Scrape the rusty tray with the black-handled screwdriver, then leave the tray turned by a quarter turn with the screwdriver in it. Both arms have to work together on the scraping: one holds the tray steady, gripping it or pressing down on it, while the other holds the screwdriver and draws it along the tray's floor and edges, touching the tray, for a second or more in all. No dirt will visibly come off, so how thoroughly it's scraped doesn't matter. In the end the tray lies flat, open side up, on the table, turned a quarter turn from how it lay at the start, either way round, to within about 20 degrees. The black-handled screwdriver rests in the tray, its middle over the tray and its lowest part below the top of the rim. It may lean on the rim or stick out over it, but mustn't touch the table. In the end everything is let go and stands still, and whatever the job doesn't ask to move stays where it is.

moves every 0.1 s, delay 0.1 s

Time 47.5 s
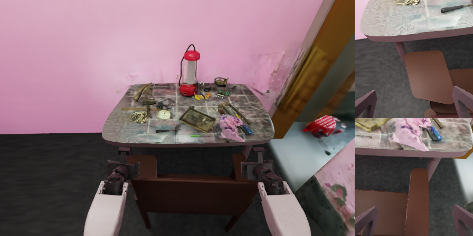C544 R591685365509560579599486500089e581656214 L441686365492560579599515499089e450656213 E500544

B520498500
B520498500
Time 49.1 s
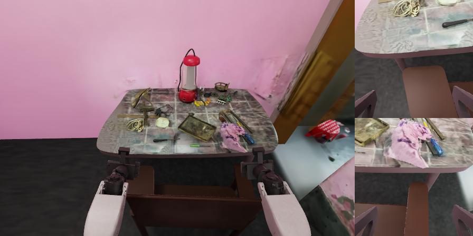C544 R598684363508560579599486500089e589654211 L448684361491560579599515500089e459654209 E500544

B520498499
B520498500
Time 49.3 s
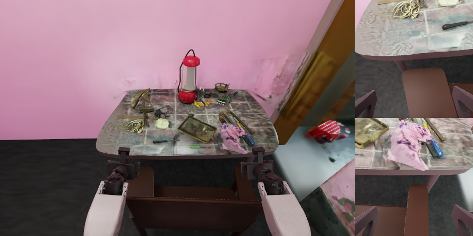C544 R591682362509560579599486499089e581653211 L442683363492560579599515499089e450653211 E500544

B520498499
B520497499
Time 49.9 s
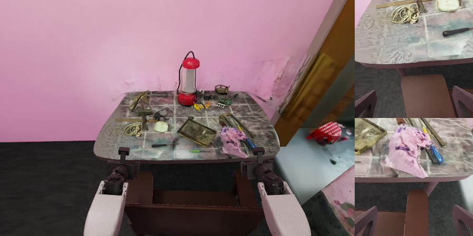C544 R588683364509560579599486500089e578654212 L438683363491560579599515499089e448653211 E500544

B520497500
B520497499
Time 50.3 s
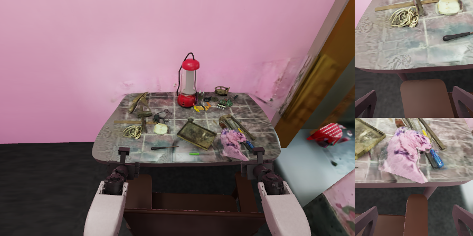C544 R589683365509560579599486500089e579654214 L439683365491560579599515499089e449654213 E500544

B520498499
B520497499
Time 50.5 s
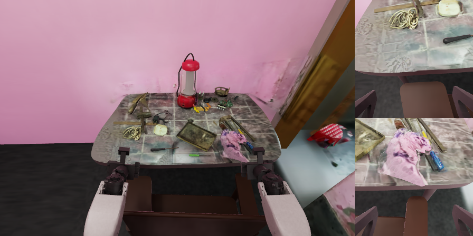C544 R593681364508560579599486501089e584651212 L443681362491560579599515500089e454651210 E500544

B520497500
B520497500
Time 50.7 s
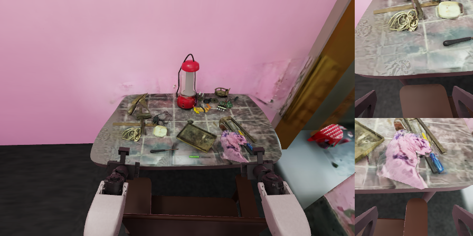C544 R592685363509560579599486499089e581656212 L442685363492560579599515499089e451656211 E500544

B520497499
B520498499
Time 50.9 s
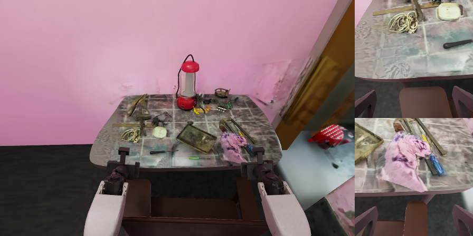C544 R592682366509560579599486500089e583653214 L442683365491560579599515499089e452653213 E500544

B520498499
B520498499
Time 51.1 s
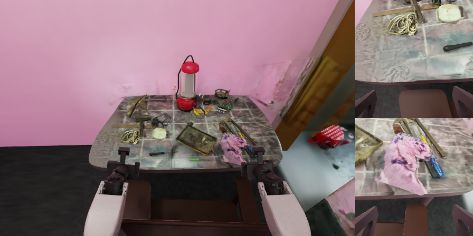C544 R592684362509560579599486500089e583655210 L442685361491560579599515499089e452655209 E500544

B521497499
B521497499
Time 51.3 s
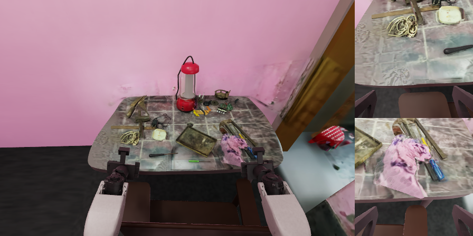C544 R590685369509560579599486499089e580656218 L440686369492560579599515499089e449656217 E500544

B520497499
B520497500
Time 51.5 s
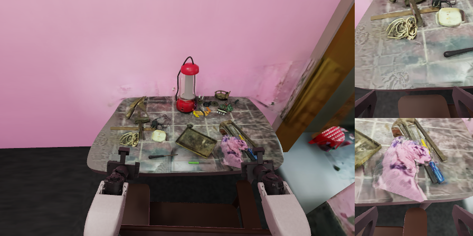C544 R593682361510560579599486498089e580653210 L443682363493560579599515497089e450653211 E500544

B520497500
B520497499
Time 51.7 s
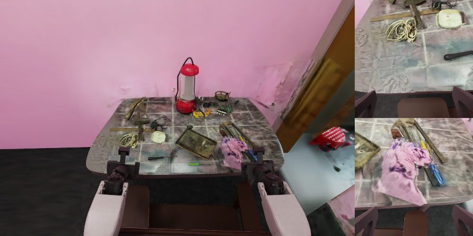C544 R590684362510560579599486498089e578655211 L440684363492560579599515498089e448654211 E500544

B520498499
B520498499
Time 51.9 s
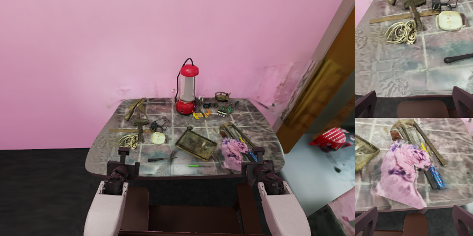C544 R592682364508560579599486500089e583653213 L442683363491560579599515500089e453653211 E500544

B520498499
B520497499
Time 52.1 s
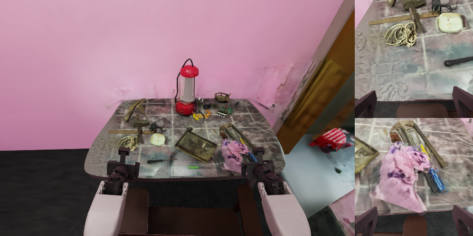C544 R593686367509560579599486499089e583657216 L443686367492560579599515499089e452657215 E500544

B520497499
B520497499
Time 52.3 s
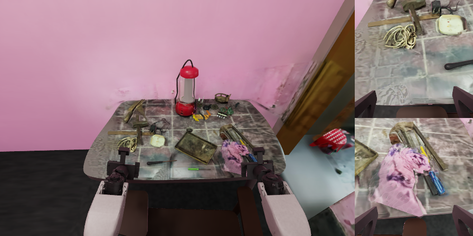C544 R588682365509560579599486499089e578653214 L438683365492560579599515499089e447653213 E500544

B520497500
B520497500
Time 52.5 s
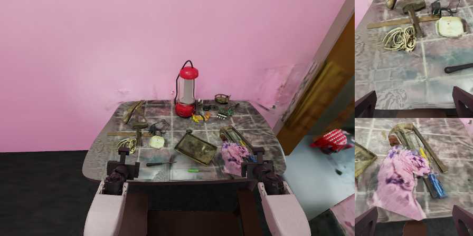C544 R590682362510560579599486499089e578653211 L440683363492560579599515498089e448653211 E500544

B520497499
B520498499
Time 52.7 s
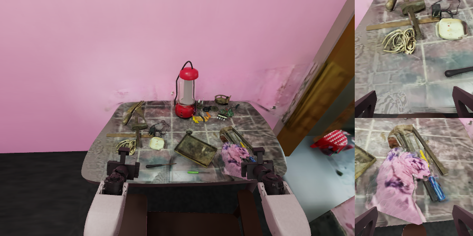C544 R592679368509560579599486499089e581650216 L442680369492560579599515498089e450650217 E500544

B520498499
B520498499
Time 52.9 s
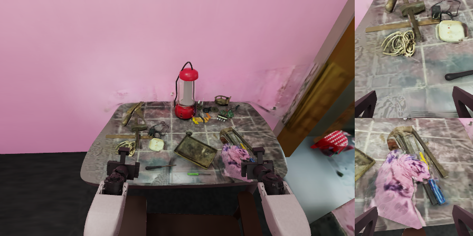C544 R589683364508560579599486501089e581653213 L439683362491560579599515500089e450653210 E500544

B520497499
B520497499
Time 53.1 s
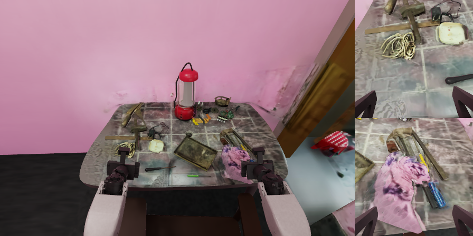C544 R594681367508560579599486501089e585652216 L444682365491560579599515500089e455652213 E500544

B520497500
B520497500
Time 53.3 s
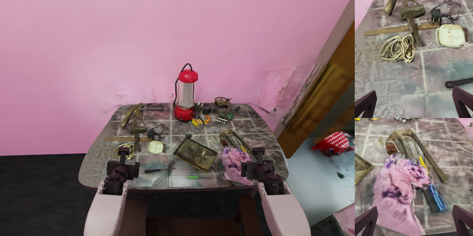C544 R588684363509560579599486500089e578654212 L438684362491560579599515499089e447654211 E500544

B520498499
B520498499
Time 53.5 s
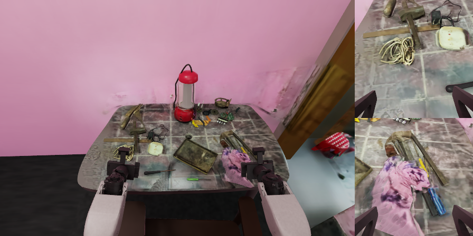C543 R590681366509560579599486499089e579651215 L440681366492560579599515499089e449651214 E500544

B520498499
B520497499
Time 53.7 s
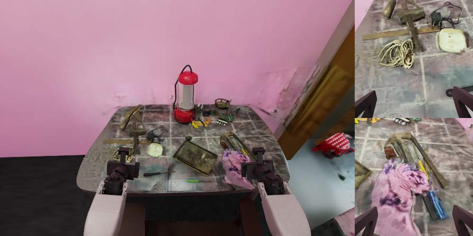C544 R591686362509560579599486499089e581656210 L441686362492560579599515499089e450656210 E500544

B520497500
B520497500
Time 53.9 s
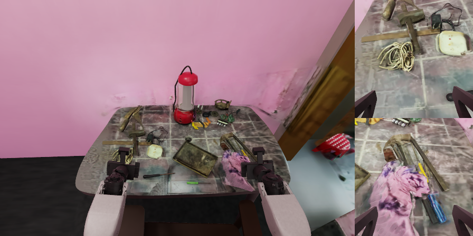C543 R592682367510560579599486498089e580652216 L442682369492560579599515498089e449652217 E500544

B520497499
B520497499
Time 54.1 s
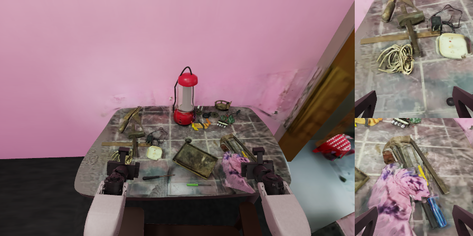C544 R594681365509560579599486499089e583652214 L444681366492560579599515498089e452652214 E500544

B520498499
B521498499
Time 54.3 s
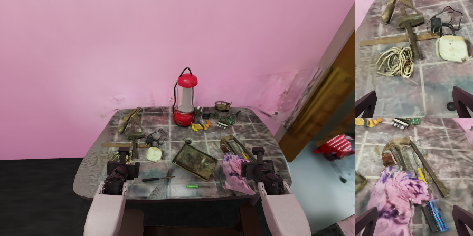C544 R590679364510560579599486498089e578650213 L440679366493560579599515497089e447650214 E500544

B521498500
B521497500
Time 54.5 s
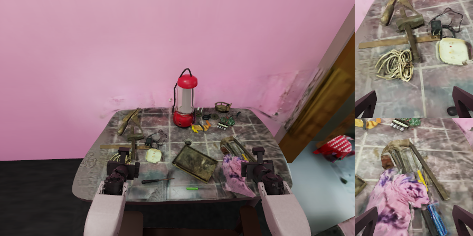C544 R591683364509560579599486499089e581654212 L441684364492560579599515499089e450654212 E500544

B520497499
B520497499
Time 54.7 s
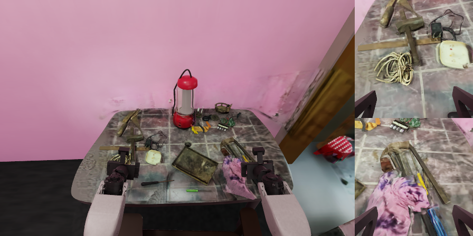C544 R592681366509560579599486499089e581652215 L442681367492560579599515499089e450652215 E500544

B520497499
B520497499
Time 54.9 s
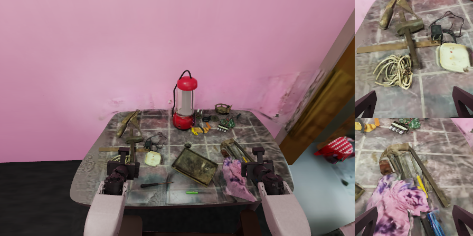C544 R589684363509560579599486499089e578655212 L439685364492560579599515498089e447655212 E500544

B520498499
B520498499
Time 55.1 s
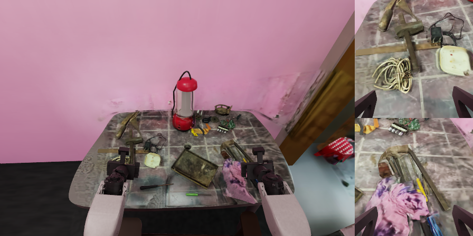C544 R592679365509560579599486499089e582650214 L442680365492560579599515499089e451650213 E500544

B515498500
B510498500
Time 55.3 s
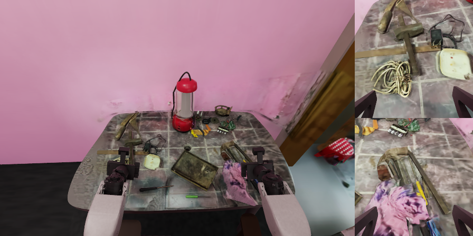C544 R588681367509560579599486499089e578652215 L438681367492560579599515499089e447652215 E500544

B506498500
hold
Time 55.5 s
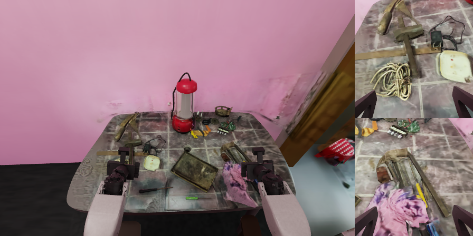C544 R592682361509560579599486499089e581652210 L442682362492560579599515498089e451652210 E500544

hold
hold
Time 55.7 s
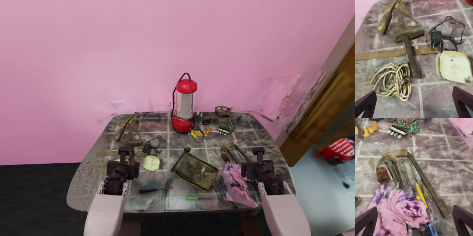C544 R592682361509560579599486499089e581652210 L442682362492560579599515498089e450652210 E500544

hold
R492504504498495500495 L504504497499508499500
R483508507497489500495 L507509494499516498500
R481510510496486499492 L503511491499519500492
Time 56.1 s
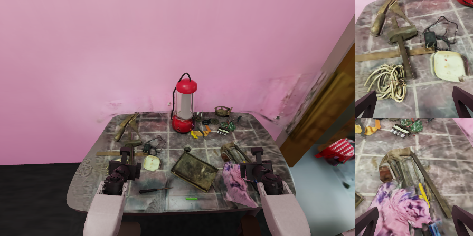C544 R589683361505562578599487504086e583652210 L446683361501561580599512490089e447652209 E500544

R486507513496487499495 L496514489499518501492
R487507514496487499492 L500513490499519500491
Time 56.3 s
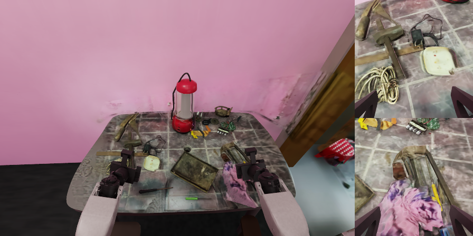C544 R584686363497564576598488515081e587651213 L447685360512561579597512477083e439650208 E500544

R486506513497487498495 L504512491498519499495
R484507512497487499492 L503512492498518500493
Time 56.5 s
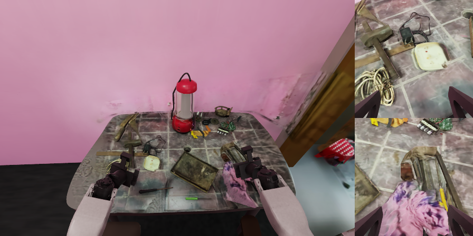C544 R579688365488567573596488527075e593650217 L449688357526562574591509460077e429647208 E500544

R483508512496487499495 L502512493499518500495
R484508514496487499492 L503510494500519499493
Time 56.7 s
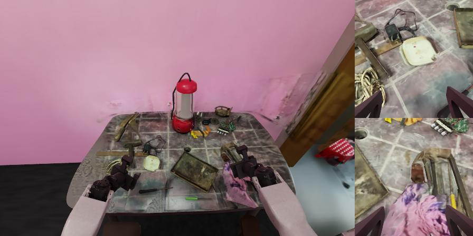C544 R575691367480570569592490537070e596649222 L451691355537562569585508448072e423645209 E500544

R485506515497486499495 L503509494499519499495
R486506515497486499492 L502509494499518500493
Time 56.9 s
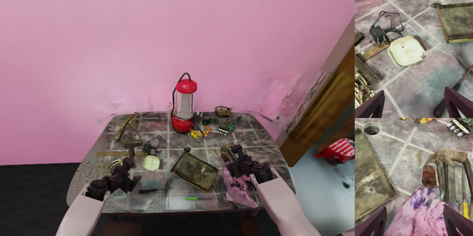C544 R570693369473571565588491547065e599647227 L453693353547562563576506436068e418643211 E500544

R487507514497487498495 L502509495500518499495
R486507514497487498492 L502509495500518499493
